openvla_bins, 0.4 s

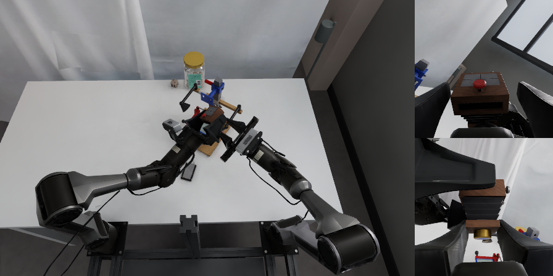R 42 -38 761, -77 -59 24, 63 -75 19, 36. L 15 -61 741, 65 -74 18, 49 23 -84, 91. Camera 951, 1 -50 -87

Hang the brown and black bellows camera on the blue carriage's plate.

128 128 128 128 128 128 0 126 127 128 124 133 124 234
